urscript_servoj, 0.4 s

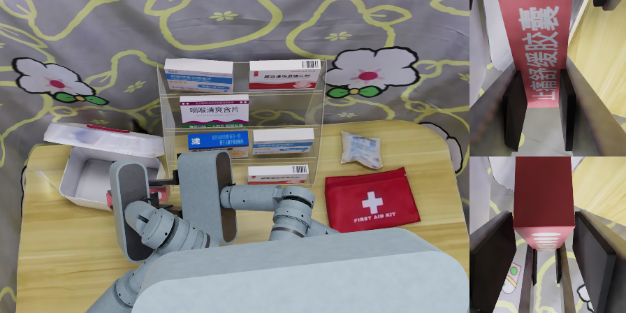R joints 147 -99 32 93 26 -55 -42, 393 164 189, 25 81 -53, -91 0 -41, 40. L joints -126 -102 151 -115 46 127 52, 396 231 182, 39 37 -85, -91 0 -41, 20. Camera 159 31 1020, 33 -4 -94, -11 -99 0
servoj([2.5602, -1.7276, 0.5668, 1.6179, 0.4580, -0.9559, -0.7280]) # right
rq_move(140) # right
servoj([-2.1968, -1.7854, 2.6420, -2.0155, 0.8059, 2.2130, 0.9051]) # left
rq_move(198) # left

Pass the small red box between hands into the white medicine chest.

servoj([2.5670, -1.6842, 0.5616, 1.6741, 0.4744, -0.9730, -0.7073]) # right
rq_move(141) # right
servoj([-2.2038, -1.7757, 2.6467, -2.0155, 0.7885, 2.2185, 0.8922]) # left
rq_move(207) # left
